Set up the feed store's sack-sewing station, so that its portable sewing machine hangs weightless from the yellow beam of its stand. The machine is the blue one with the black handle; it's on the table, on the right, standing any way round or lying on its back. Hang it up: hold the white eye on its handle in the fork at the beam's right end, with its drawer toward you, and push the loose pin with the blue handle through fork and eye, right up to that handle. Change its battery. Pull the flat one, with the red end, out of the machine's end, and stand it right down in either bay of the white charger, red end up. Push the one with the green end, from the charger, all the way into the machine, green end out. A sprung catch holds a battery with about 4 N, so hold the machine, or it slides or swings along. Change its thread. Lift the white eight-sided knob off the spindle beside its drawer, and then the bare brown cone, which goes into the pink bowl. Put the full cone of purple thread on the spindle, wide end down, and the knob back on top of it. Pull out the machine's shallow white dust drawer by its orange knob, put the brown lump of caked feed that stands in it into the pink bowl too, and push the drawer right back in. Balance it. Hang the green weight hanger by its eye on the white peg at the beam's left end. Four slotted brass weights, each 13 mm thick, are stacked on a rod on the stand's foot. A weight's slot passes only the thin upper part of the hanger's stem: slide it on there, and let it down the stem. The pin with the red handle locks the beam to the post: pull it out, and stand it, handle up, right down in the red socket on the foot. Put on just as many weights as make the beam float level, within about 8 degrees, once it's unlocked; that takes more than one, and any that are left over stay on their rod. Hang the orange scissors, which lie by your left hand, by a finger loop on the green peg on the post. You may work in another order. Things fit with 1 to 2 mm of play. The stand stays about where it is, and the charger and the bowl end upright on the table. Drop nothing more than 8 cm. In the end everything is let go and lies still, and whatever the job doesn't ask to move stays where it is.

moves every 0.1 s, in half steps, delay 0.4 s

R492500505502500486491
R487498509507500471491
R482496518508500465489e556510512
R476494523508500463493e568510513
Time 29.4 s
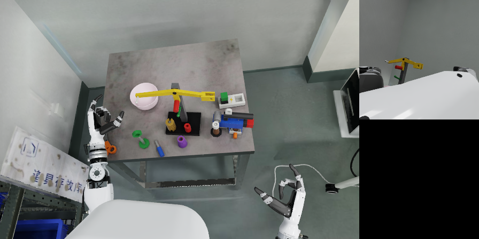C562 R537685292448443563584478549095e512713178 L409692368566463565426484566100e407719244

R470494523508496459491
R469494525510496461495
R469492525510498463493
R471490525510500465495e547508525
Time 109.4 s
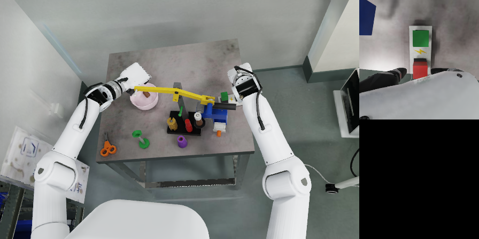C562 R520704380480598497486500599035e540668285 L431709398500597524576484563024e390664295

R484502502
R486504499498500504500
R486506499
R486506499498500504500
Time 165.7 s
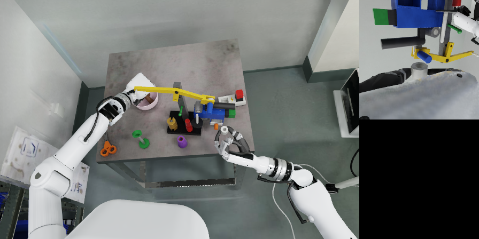C562 R510686332462497592408499462021e577690238 L434716391495597525569486571022e384668292

L505464489521516506507
L513488474525520507508
L522502461527522507507
L533512448525522507508
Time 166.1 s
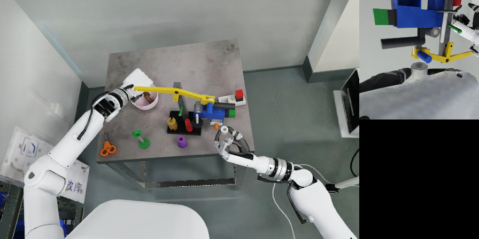C562 R510686332462497592408499462021e577690238 L434707391495596526570485570023e382665292

L538514442525522507506
L526512459515514504500
L524512457513512505505
L533502450521516506505
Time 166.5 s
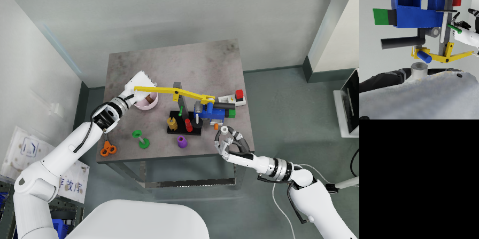C562 R510686332462497592408499462021e577690238 L440703384496588547581476553031e375667287

L537508448517516504505
L533510450515514504506
L536506444519516504506
L536508444517516504500
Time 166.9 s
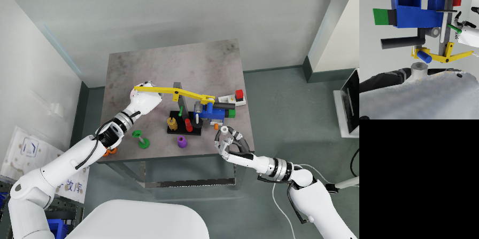C562 R510686332462497592408499462021e577690238 L446703376498582557587473542033e371669284

L534512444517516506506
L538510440519518506505
L534510442517516504500e494526483
L532512442519516504505e496528480
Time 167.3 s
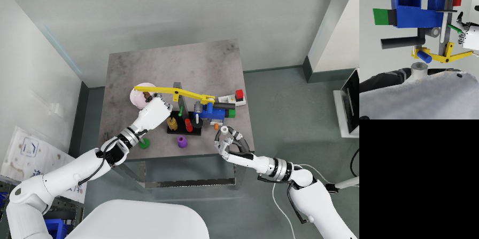C562 R510686332462497592408499462021e577690238 L454704364503573568592471527037e368673280

L534514438521518504505
L532516444515516504500
L528520445517516504500
L530522439523520506500
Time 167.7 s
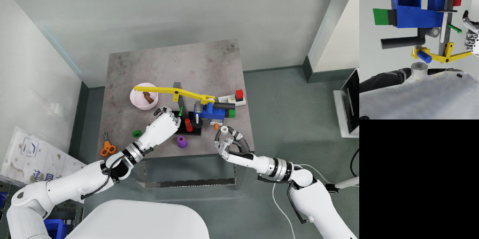C562 R510686332462497592408499462021e577690238 L460704355508564576595472514039e367676278

L519524454513516505500
L512526461515516504500
L510528459523518504500
L503534468515512504500
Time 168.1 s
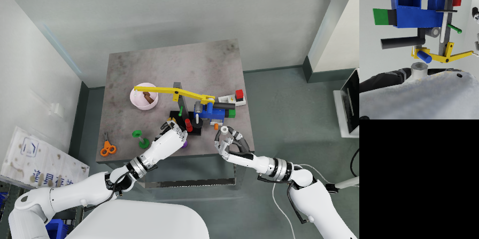C562 R510686332462497592408499462021e577690238 L466706344515552584597475498040e367680275

L496534480511512505500
L497532486515514504500
L493536489513512505500
L495530488510510503500
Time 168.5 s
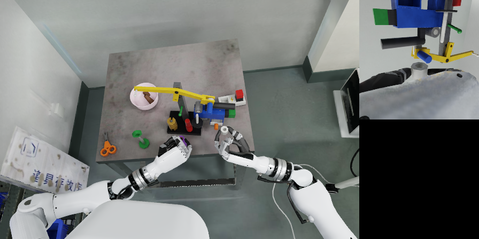C562 R510686332462497592408499462021e577690238 L469711336524542588596479484040e366683272

L497518492506504501500
L498514498504504502500
L498512502504506502500
L498516504506506501500
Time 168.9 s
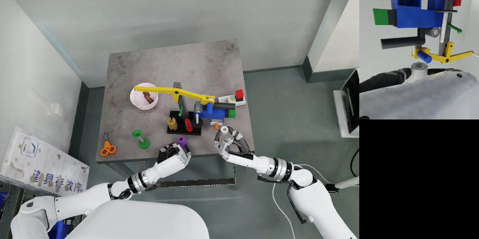C562 R510686332462497592408499462021e577690238 L468717333531533589595484473041e366685270

L498512504506506501500
L498514502506506501500
L498512502504504502500
L502508500
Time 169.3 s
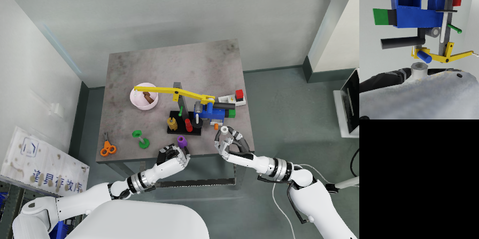C562 R510686332462497592408499462021e577690238 L468719334532531589594485471041e367686270

L502504496
L502502496
L502502496
L502502496
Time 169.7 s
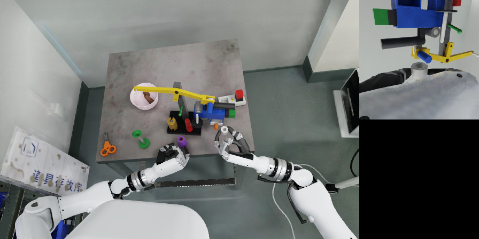C562 R510686332462497592408499462021e577690238 L467721335534528590594487468041e368687271

L502500496
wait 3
L505502508
L508504515500498500500
L508504519
L503500514502496500500
L503500514
L504502516500496500500
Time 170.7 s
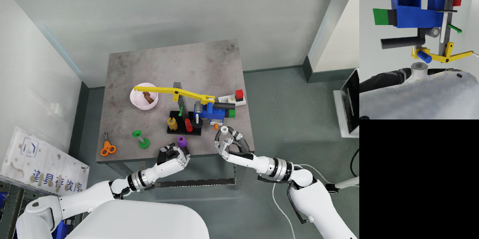C562 R510686332462497592408499462021e577690238 L468722335535528589594488467041e369687271

L506502517
L506502517
L503500512
L501498508500498500460
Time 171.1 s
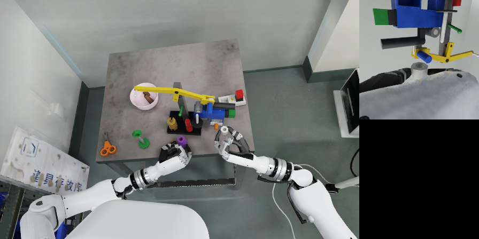C562 R510686332462497592408499462021e577690238 L469723338534528590594488469041e371688272

L501498506500498500460
L500498504500498500471
L500498504500498500471
L500498502500498500471
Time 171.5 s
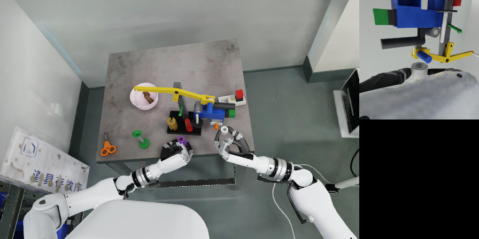C562 R510686332462497592408499462021e577690238 L470724340533528590594488470037e372689273

hold
hold
hold
hold
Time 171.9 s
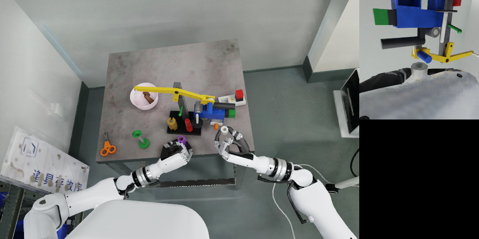C562 R510686332462497592408499462021e577690238 L470724340532528591595488471032e372689273

L500480500
L500460500
L501436508
L505428512502502500490
L515408512502502502490
L522396514502502504490
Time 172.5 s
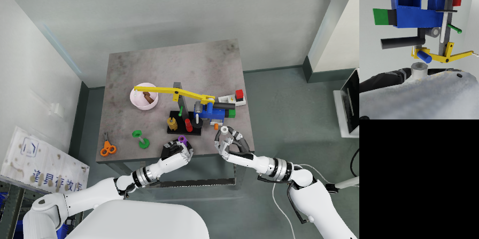C562 R510686332462497592408499462021e577690238 L471721340532528591595488471032e372687273

L527382511502504504490
L527386507502504504490
L535392508504504504490e507462525
L539404512503506506490e517468528
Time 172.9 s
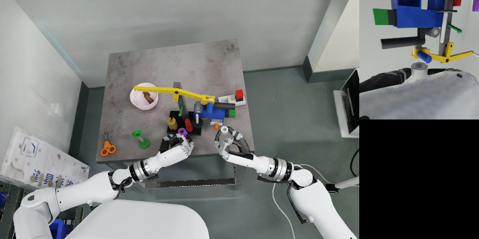C562 R510686332462497592408499462021e577690238 L474704342532529590595489469032e369679277

L538438514
L532466515
L524492516500502502490
L518492514
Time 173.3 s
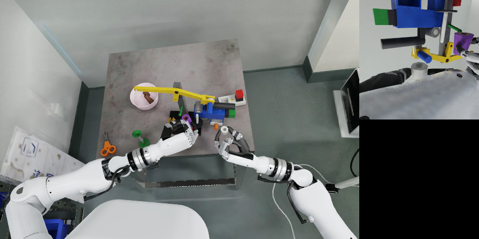C562 R510686332462497592408499462021e577690238 L479686343533530589594493467032e369672281

L513494511
L509502507
L507508507
L507512507500502502490
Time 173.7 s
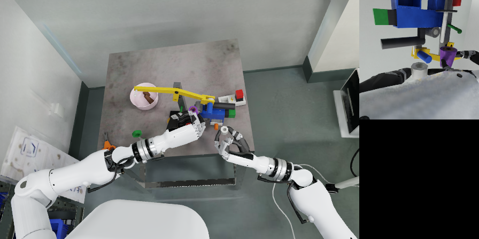C562 R510686332462497592408499462021e577690238 L486680346535530589593494465032e373669285

L507514507
L505510506
L502506504
hold
